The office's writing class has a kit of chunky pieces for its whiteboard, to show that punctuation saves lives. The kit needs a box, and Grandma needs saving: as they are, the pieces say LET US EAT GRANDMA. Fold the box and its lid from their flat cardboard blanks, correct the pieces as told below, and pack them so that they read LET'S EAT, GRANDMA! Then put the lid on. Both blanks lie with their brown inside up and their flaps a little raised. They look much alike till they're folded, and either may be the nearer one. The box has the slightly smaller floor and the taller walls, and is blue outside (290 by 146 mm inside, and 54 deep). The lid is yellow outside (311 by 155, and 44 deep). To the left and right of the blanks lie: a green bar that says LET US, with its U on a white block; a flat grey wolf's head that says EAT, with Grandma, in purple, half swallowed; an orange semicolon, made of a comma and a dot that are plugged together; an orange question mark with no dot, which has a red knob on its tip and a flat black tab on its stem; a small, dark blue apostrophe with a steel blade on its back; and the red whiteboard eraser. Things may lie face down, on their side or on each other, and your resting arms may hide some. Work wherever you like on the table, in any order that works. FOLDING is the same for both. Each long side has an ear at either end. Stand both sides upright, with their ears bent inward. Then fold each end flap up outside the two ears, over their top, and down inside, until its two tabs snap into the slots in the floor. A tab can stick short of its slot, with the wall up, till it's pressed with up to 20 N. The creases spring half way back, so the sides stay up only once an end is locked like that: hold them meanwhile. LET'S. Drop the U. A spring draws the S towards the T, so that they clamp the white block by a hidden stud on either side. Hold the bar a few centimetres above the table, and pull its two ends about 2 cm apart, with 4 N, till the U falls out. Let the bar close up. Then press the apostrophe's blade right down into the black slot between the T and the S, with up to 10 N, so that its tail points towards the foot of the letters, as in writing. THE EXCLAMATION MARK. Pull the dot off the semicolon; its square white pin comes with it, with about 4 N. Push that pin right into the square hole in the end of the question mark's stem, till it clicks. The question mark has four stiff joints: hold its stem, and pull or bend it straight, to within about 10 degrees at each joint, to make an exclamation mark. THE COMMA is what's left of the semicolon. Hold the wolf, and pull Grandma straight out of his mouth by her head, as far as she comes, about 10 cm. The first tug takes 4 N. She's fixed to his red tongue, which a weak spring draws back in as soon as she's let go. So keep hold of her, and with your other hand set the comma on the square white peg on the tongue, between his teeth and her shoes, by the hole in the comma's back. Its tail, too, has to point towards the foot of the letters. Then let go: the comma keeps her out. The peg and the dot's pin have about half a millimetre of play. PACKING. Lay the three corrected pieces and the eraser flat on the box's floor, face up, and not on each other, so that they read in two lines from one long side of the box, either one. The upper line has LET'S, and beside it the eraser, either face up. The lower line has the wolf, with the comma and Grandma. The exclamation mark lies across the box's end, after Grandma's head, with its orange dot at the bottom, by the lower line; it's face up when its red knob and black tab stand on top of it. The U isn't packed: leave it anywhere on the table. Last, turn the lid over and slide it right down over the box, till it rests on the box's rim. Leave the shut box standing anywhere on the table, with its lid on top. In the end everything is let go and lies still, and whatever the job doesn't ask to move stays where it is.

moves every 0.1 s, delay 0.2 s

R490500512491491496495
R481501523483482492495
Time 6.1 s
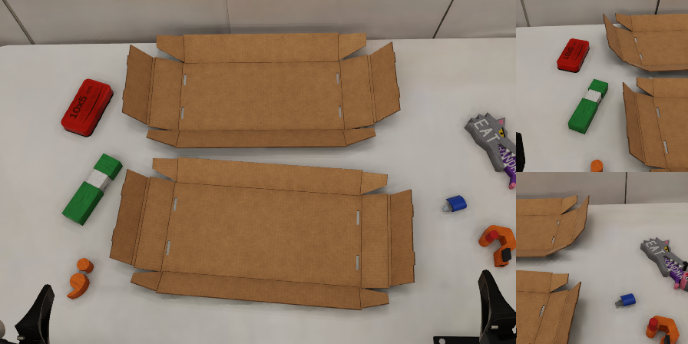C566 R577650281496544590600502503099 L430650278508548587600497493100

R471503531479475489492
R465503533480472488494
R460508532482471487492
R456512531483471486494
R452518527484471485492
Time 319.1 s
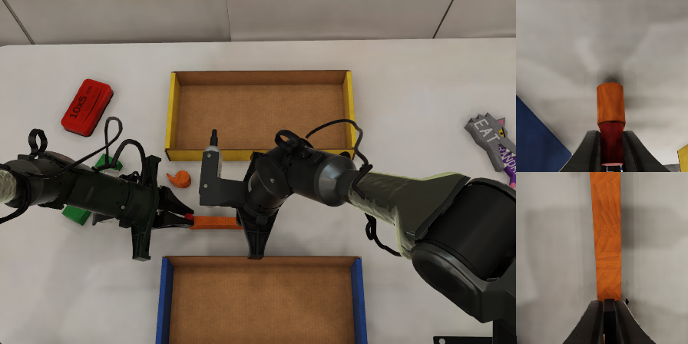C566 R494708316473596502504499600005 L472707317569572497504501600012

R502502500 L497503502500498502490
R502501500 L496503502500498502490
R502501500 L496503502500498502490
R502501500 L497503502500498502490
R502501500 L497503502
R502501500 L497503502
L497503502
L497503502500498502526
L497502502500498502526
L498501500500499501519
R496498501 L500498497
R496498501 L501497497
R497498501 L501497497
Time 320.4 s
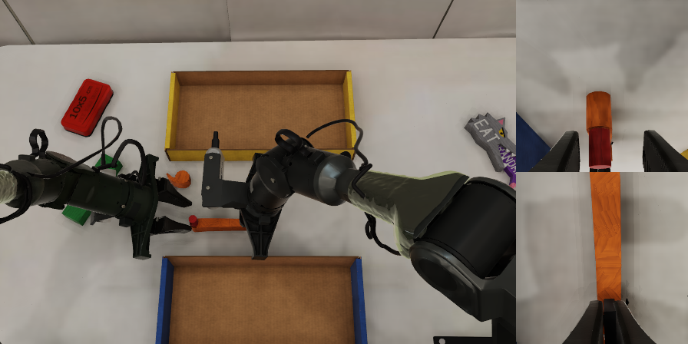C566 R496709316475597501503499600006 L470708318567574499500500600036

R497498501 L494489497
R496498501 L489483497
R496498501 L487478497
R497498501 L493482496500503498500
R496498501 L495483497501503498500
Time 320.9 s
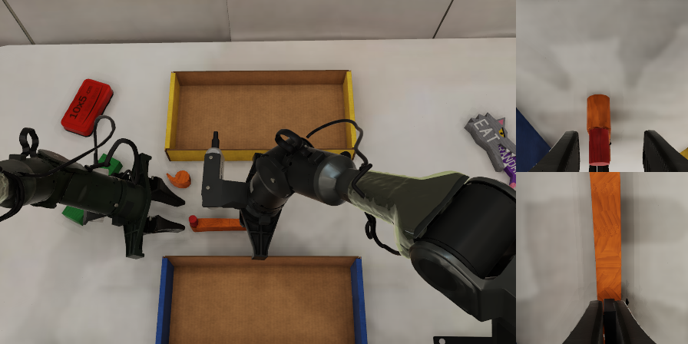C566 R496709316475597501503499600006 L466706318566575499500501600036

R496498501 L496483498501503498500
R496498501 L496483499501502498500
R496498501 L497484499501502497500
R496498501 L497485499501502497500
R497498501 L497485499501503498500
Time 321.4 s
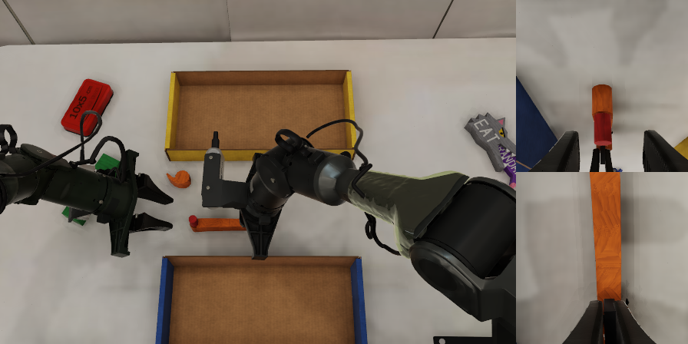C566 R496709316475597501503499600006 L463702318566575499500502600036

R498499501 L498485499501503498500
R498499500 L498486499501503498500
R498499500 L500488499501502498500
R498499500 L502490499501502498500
R498499500 L503491499502502498500
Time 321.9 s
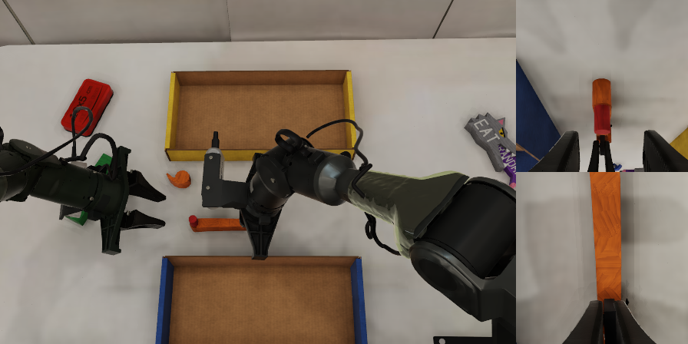C566 R496709316475597501503499600006 L461699318566575499500502600036

R498499500 L503492499502503498500
R498499500 L503492499502503498500
R498499500 L503492498501503497500
R498499501 L503492498501503498500
L504493499501502498500
L504493499502503498500
L503493499502502498500
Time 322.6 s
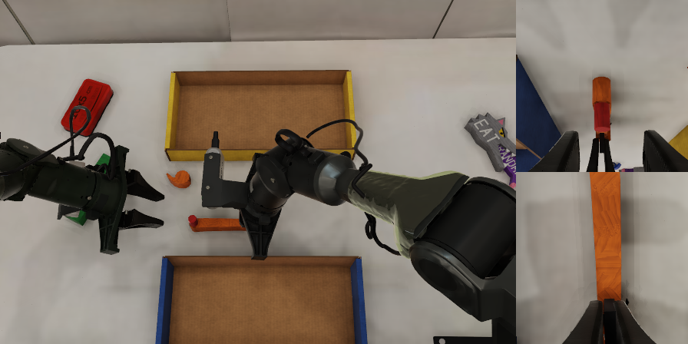C566 R496709316474597501503499600006 L461699318566575499500502600036

L503493499502502498500
L503493499501502498500
L504493499501502498500
R500487500 L499493495507512503500
R500474500 L494494490513523507500
R501463496 L489494489518530511500
R503457492 L487494489520534513500
R506457480496508497495 L485494492520535514500
R508458470493516494495 L483494494520535514500
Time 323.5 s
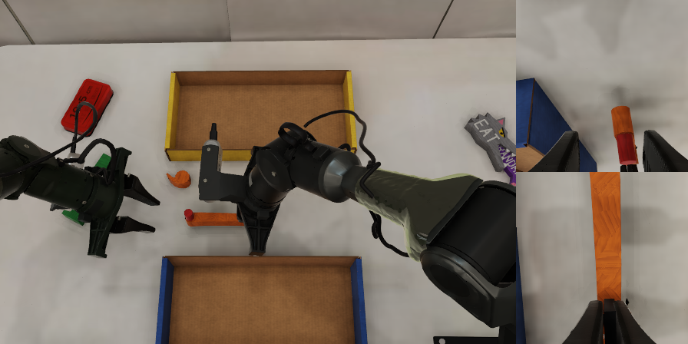C566 R495698315473596502505499600006 L457699315555583494529488595036

R514465457491526490495 L481493497520535515500
R519472450491531488495 L480492499519535515500
R525481448493535487495 L479490502519535516500
R531488449494536487495 L478489505519535516500
R535493454497537487495 L478488507518535516500
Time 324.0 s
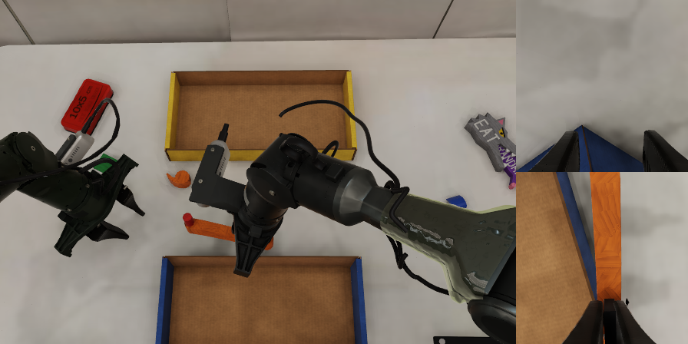C566 R499685298484599500541507591006 L448697313533594495570479568036

R537496458500537487495 L478486510518535517500
R539499463503537488495 L478484512517535517500
R541501468505538489495 L478482513517535518500
R542503474508538491495 L478479515517535519500
R543505478510537493495 L478477516516535520500
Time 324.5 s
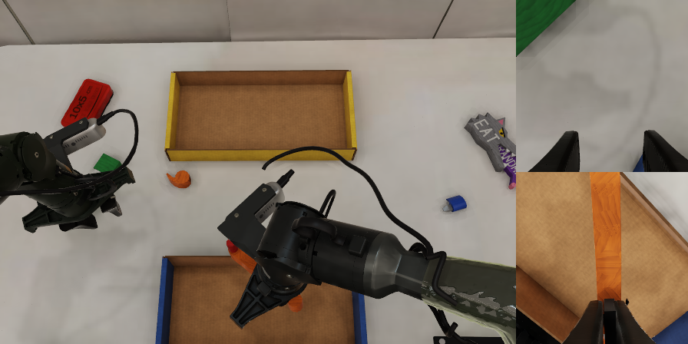C566 R511683281499600505581498559006 L439693317510599506596488526036

R544508483513537495495 L485482512511525514500
R543509487514536496495 L493488508507514507500
R541516492515535498495 L499492504503507502500
R539522496516533500495 L501494503502504501500
R527517500512522500495 L501494502502504501500
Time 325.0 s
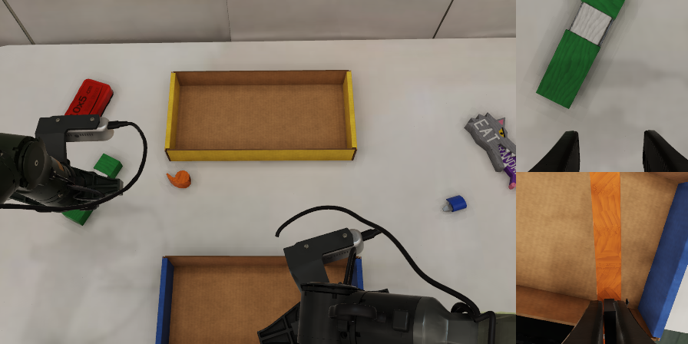C566 R525687273509598517598489517006 L434689320499599515600500503036

R513508503507511501495 L501494502502503500500
R505501504504503500495 L502494502502503500500
R505500504 L502494502502503500500
R505500504 L501494502502503501500
R505500504 L501494502502503501500
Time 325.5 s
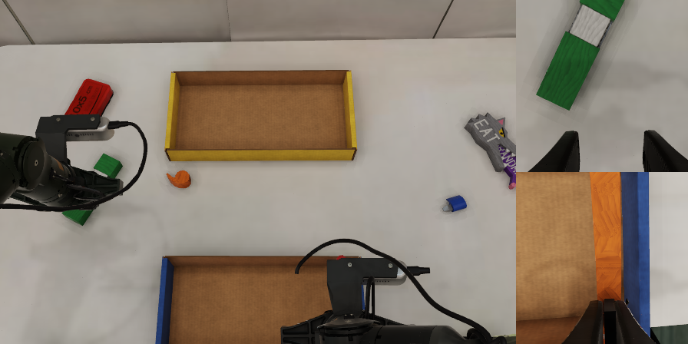C566 R530691272511596524599489497006 L434689320499599515600501502036

R505500504 L501494502502503500500
R506500504 L501494502502503500500
R505500504 L501494502502502500500
R505500503 L501494502
R505500502 L501494502
R505500502 L501494502502502500500
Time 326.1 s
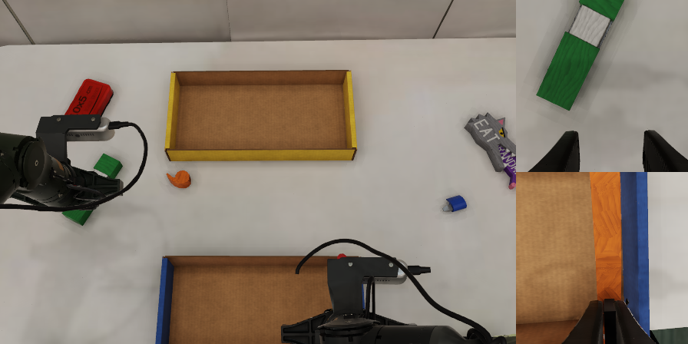C566 R530691273512596525599489497006 L434689320499599515600501501036

R505500502 L501494502502503500500
R505500502 L501495501
R504500502 L501496501
R503500501 L501496501
R503500501 L501497501
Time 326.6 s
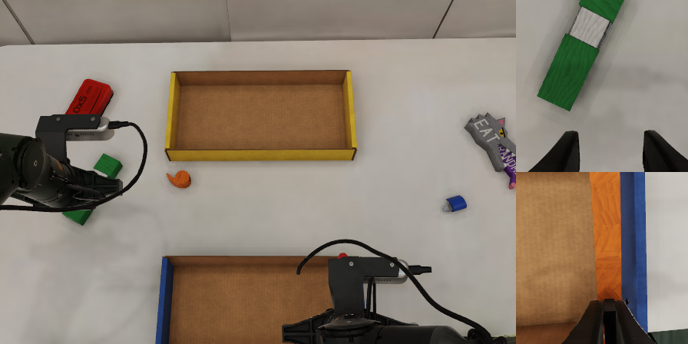C566 R531691273512596526599489497006 L434689320499599516600501501036

R502499500 L501497501
R502499500 L501497501
R502499500 L501497501
R502500500 L501497501
R502499500 L501497501
L501498501
L501498501
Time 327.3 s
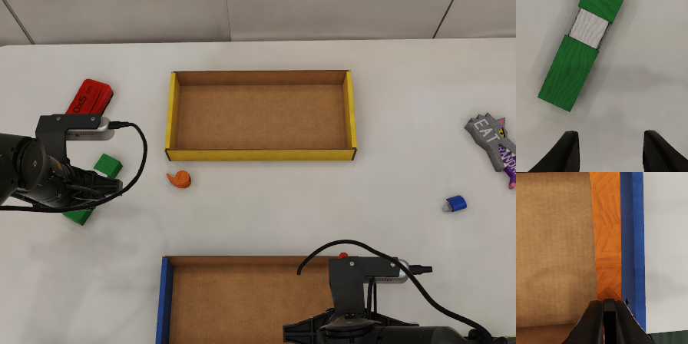C566 R531691273512596526599488497006 L435688320499599516600501499036

hold
hold
hold
hold
hold
hold
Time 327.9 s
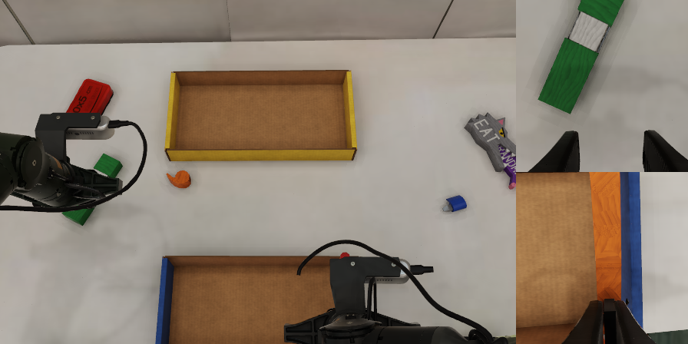C566 R531691273513596526599488497006 L435688320499599517600501499036

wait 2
R499510500
R499520500
R498528500
R497529500
R497523500
R498519500
R498518500
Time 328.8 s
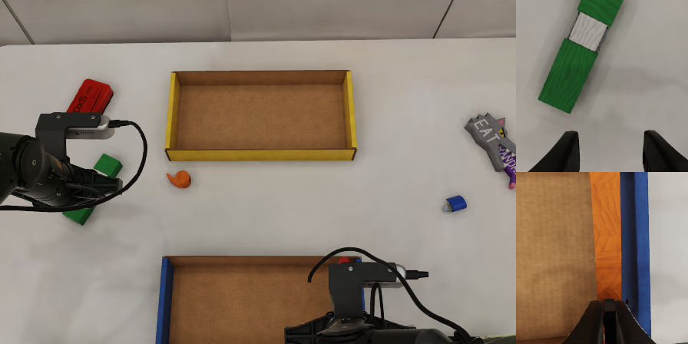C566 R532699273513596527599487497006 L435688320499599517600501499036

R498517500
R498515500
R498513499
R499510499
R499510499
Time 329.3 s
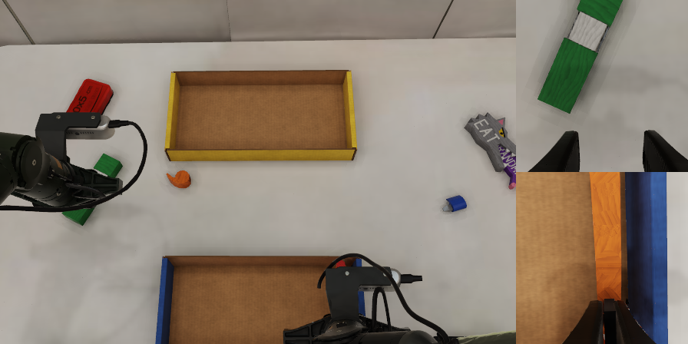C566 R531704273513595527599488497006 L435688320499599517600501499036

R500511500
R500511499
R500509499
R500506500
R500505500
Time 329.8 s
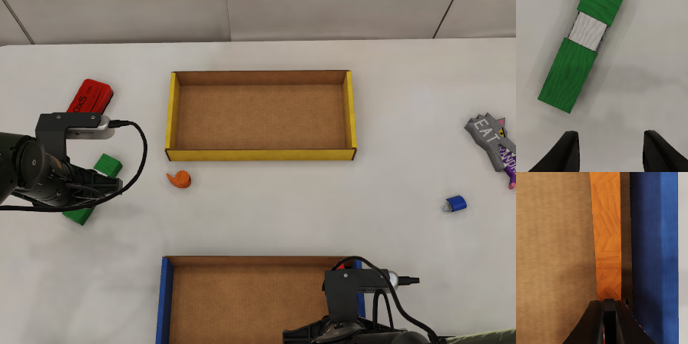C566 R531706273513595527599488497006 L435688320499599517600501499036

R500504499
R500504499
R500504499
R500504499
R501504499
R501503500
R500502500
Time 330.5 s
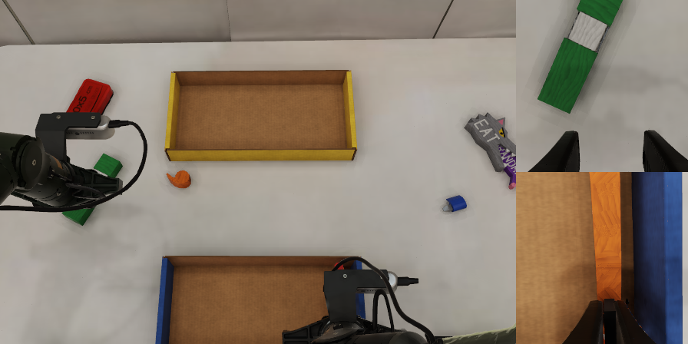C566 R531707273513596527599488497006 L435688320499599517600501499036

hold
hold
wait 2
R500501500499500500514
R500500500500500500510
R500500500500500500506
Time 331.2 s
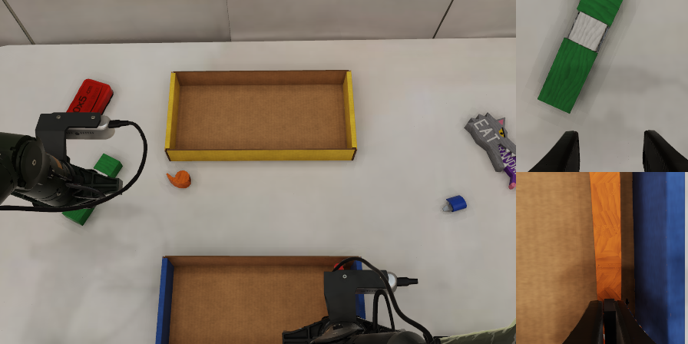C566 R531707273513596526599488497012 L435688320499599517600501499036

hold
R500499499
hold
R500482499
R500465499
R500451499
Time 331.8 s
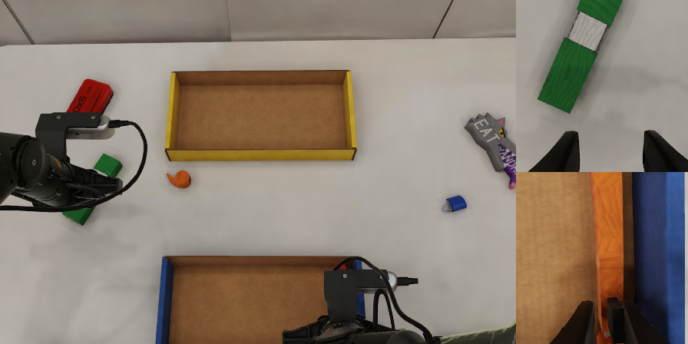C566 R531705274513595527599488497015 L435688320499599517600501499036

R500446499
R501462498
R502479497
R501492497
R499495497
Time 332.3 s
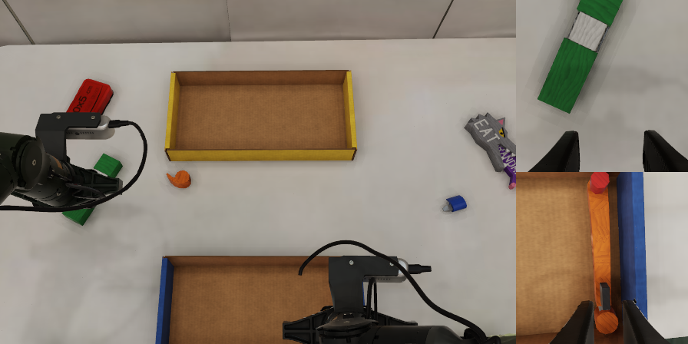C566 R531691274513595527599487496015 L435688320499599517600501499036

R498495497
R498495497
R498495498
R498495498
R498496498
R499497498
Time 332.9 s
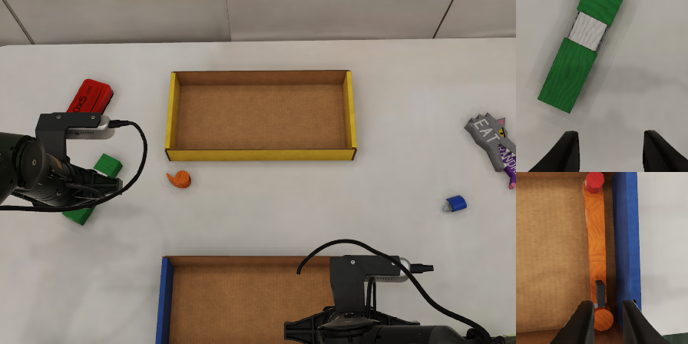C566 R531691274513595527599487496015 L435688320499599517600501499036

R499497498
R499497498
R499497499
R499497499
R499498499
R499498499
R499498499
R499498499
R499498499
R499498499
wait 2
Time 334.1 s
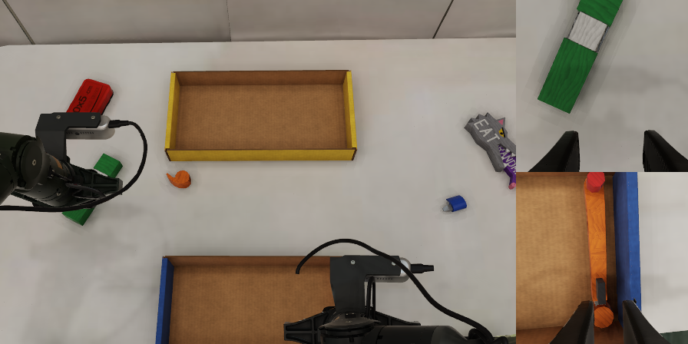C566 R531690274513596526599487496015 L435688320499599517600501499036

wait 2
R498502514495497499504
R495503529491495498500
R493505540488493498500
R493505529491494499500
R497506530492493500505
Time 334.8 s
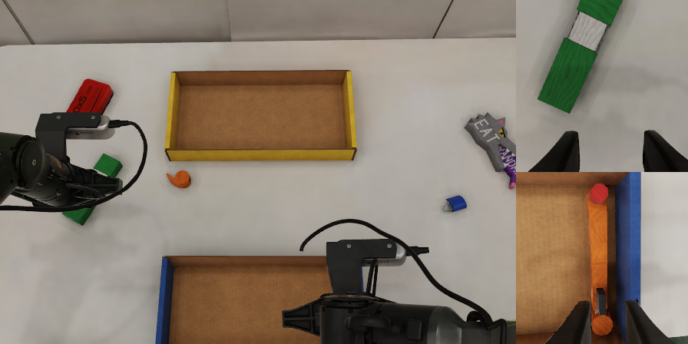C566 R530690282514597518599485502018 L435688320499599517600501499036

R500506534492494501505
R501507542492493502500
R500506531494495502500
R503506531495495503505
R507507535496495504505
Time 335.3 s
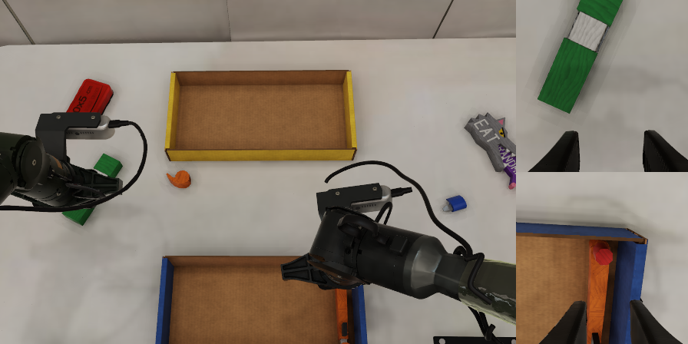C566 R531691295513599508598486511024 L435688320499599517600501499036

R510507542496494505500
R506506531497495504500
R508506531498495504506
R513506534498496504506
R517507540499495505500
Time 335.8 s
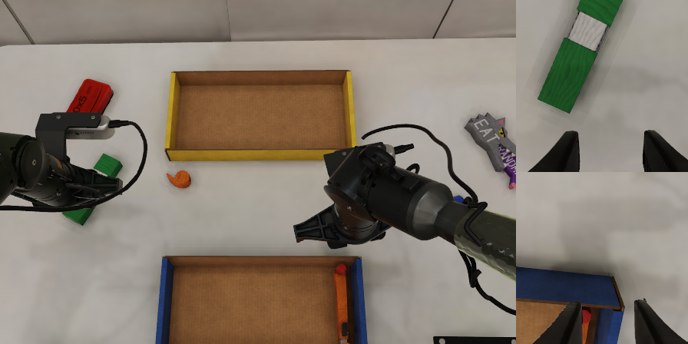C566 R535692306509600503598491517030 L435688320499599517600501499036

R512506530499496504500
R514506528500496504505
R519506531501496504505
R524506537501496505500
R517506528501497504500
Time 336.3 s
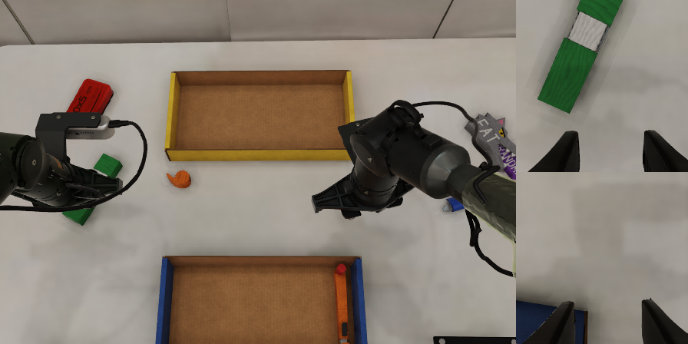C566 R542694318504600500597496523037 L435688320499599517600501499036

R519506527502497503505
R523506528502497503505
R529506533503496504500
R522506525502497503500
R523506523503497503505
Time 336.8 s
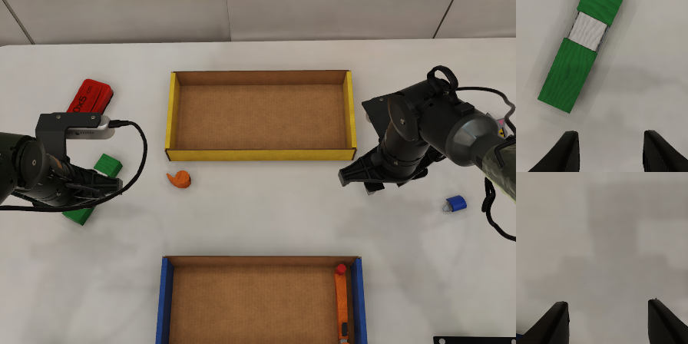C566 R553695330499600500596501528042 L435688320499599517600501499036

R528506525503497503505
R534506529504496503500
R525505522503498502500
R527506520504498502505
R531506521504498502505
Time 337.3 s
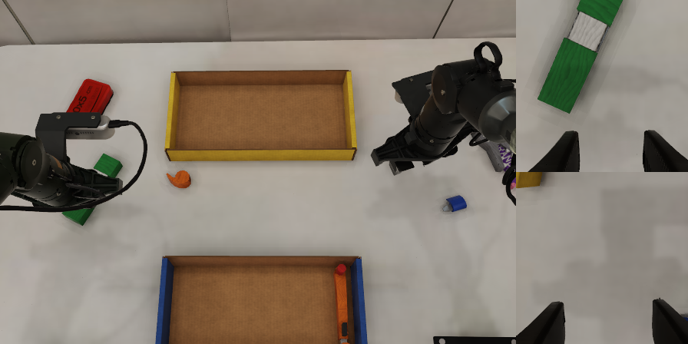C566 R563696337495600502595504532046 L435688320499599517600501499036

R538506524505497502500
R528505519504498501500
R529505516504498500505
R534506516505498500505
R541506518506497501500
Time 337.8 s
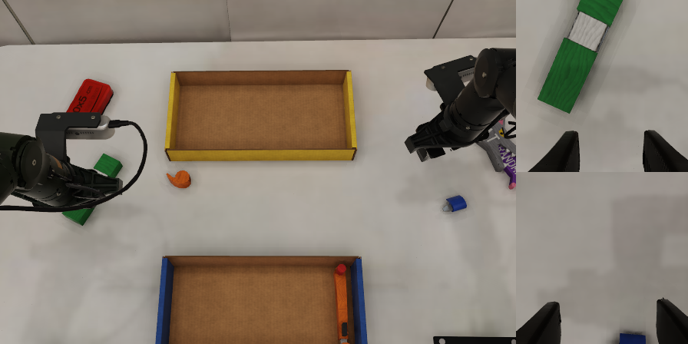C566 R574698343493600505593505536053 L435688320499599517600501499036

R532505515505498500500
R532505513505498500505
R535506513505498500505
R540506513505498499500
R533505511504499499500
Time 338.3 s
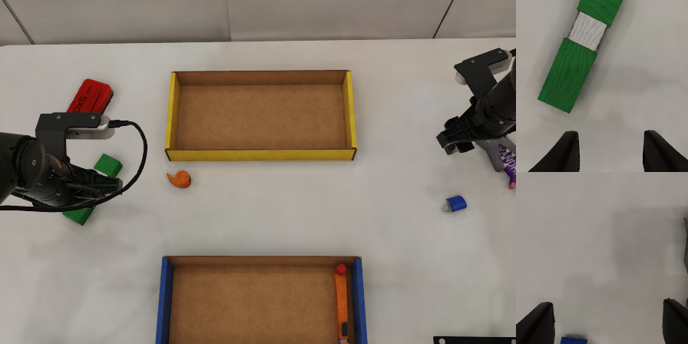C566 R588699347492599509592504540060 L435688320499599517600501499036

R528504508504499499505
R525504507504499499505
R524504506504499499500
R522504506504500499500
R518504506503500499500
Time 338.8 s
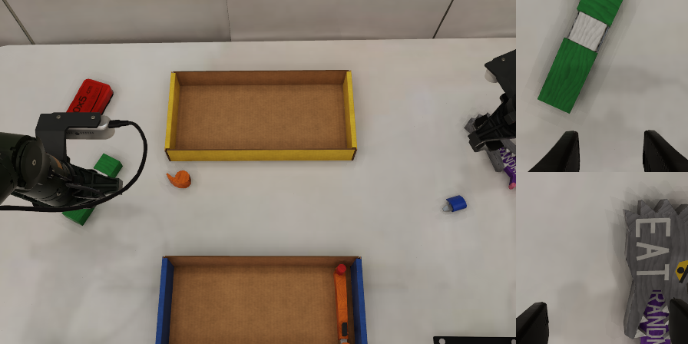C566 R600700349492599512590502543064 L435688320499599517600501499036

R515504506
R514504506
R513503505503501500500
R513503504
R513503504503500500500
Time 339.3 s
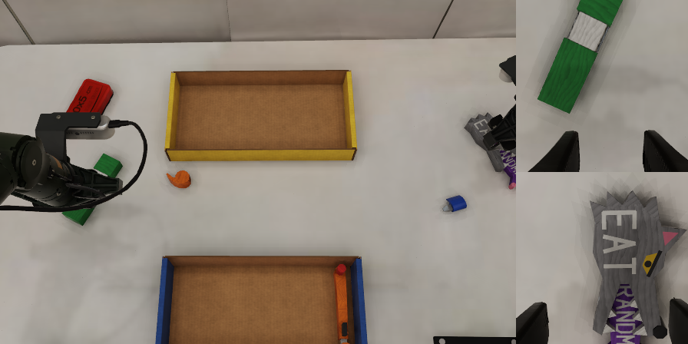C566 R604700350492599514590501544064 L435688320499599517600501499036

R510503504
R507503504
R505503504
R505503504
R505503504
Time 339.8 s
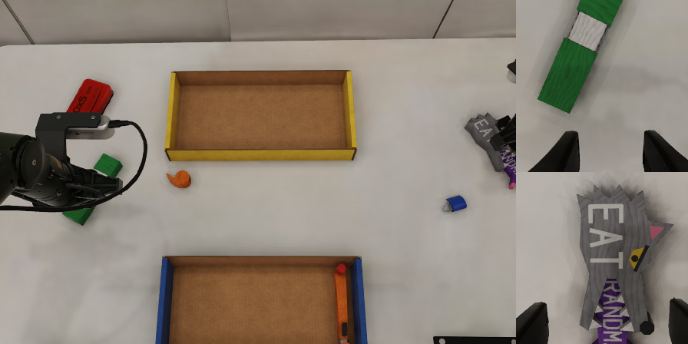C566 R606701350492599514589501545064 L435688320499599517600501499036

R505503504
R505503504
R505503504
R504503504
R504503504
R504502503
R503502503
R503502502
R503502503
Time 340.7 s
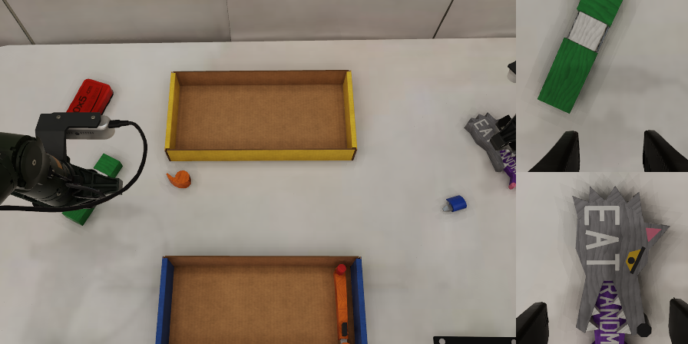C566 R607701350492598515590500544064 L435688320499599517600501499036

R503502502
R503501502
R503501502
R503501502
R502501502
R502501503
R502501502
R502502502
R502502502
R502501502
R502501502
R502501502
R502501501
R501501501
R501501501
R501501501
R501501501
R500512503500502499500
R500521503
R498524502500503500500
R497523500
R497520499
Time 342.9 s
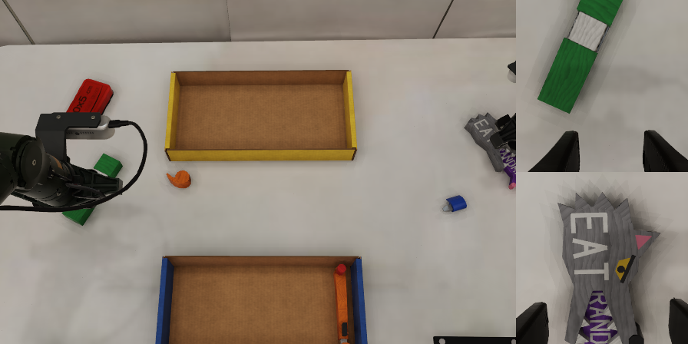C566 R608705352493598517590499543064 L435688320499599517600501499036

R496518500
R495516499
R495514499
R495513498
R495510498
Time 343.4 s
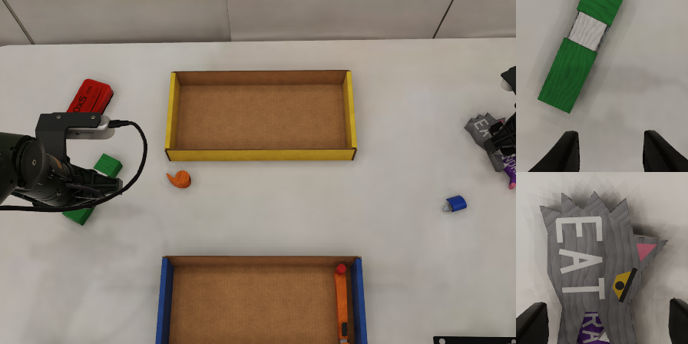C566 R608711353494598517591498542064 L435688320499599517600501499036

R496510498
R496511498
R496509498
R496507497
R496505497
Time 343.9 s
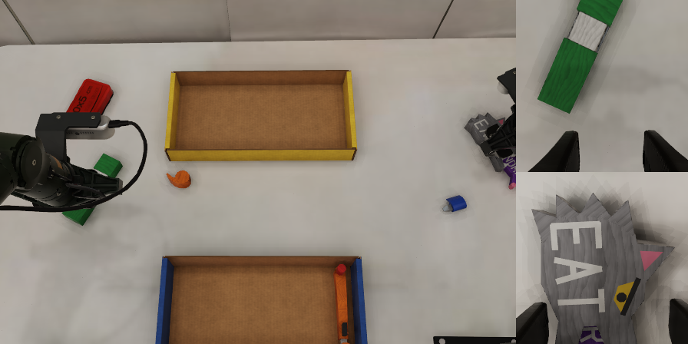C566 R608714353494598517591499541064 L435688320499599517600501499036

R495504497
R495504496
R496504496
R496504496
R496504497
R496504497
R496504497
R496504497
R496504497
R497503497
R498502498
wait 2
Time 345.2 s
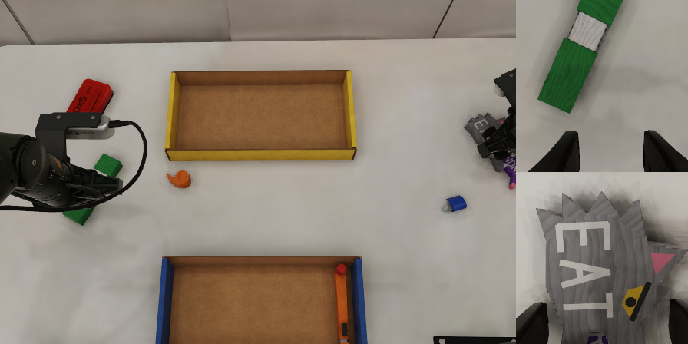C566 R607715352493598517591499542064 L435688320499599517600501499036

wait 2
R500500500500500500460
R500500499500500500460
R500500499500500500460
R501500500500500500460
R500500500500500500460
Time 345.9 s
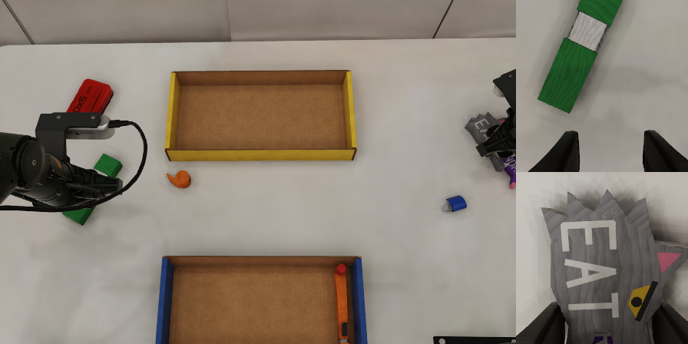C566 R606715352493598516591500542046 L435688320499599517600501499036

R500500500500500500460
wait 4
R496485501
R492470502
R479466506500495500490
R470464512501491499490
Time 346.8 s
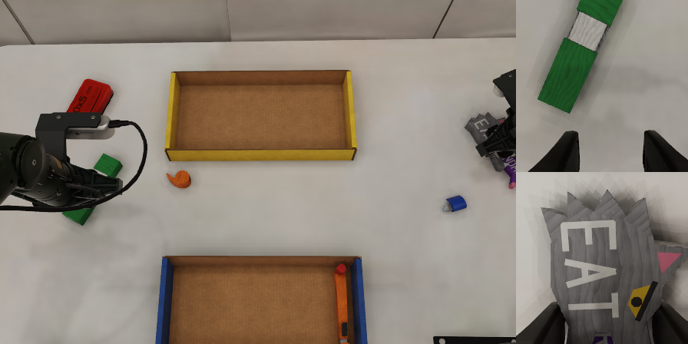C566 R604713352492599514591502541046 L435688320499599517600501499036

R471468516503489498490
R468472516503489499490
R466474514503489499490
R463475515504489499490
R474477513504492498490
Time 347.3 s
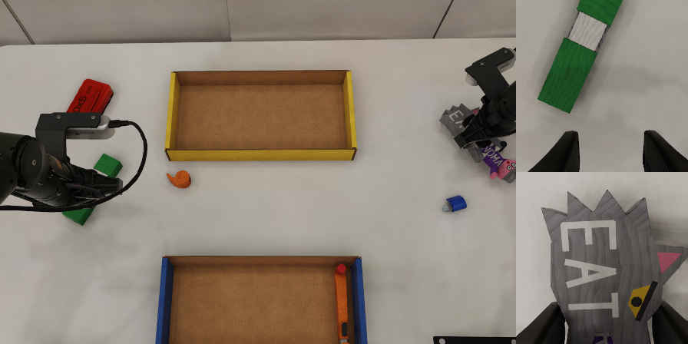C566 R591708354489599512585503552046 L435688320499599517600501499036

R473477511504492499490
R469476510504492499490
R464475511504490499490
R473476511504492499490
R472476509504492499490
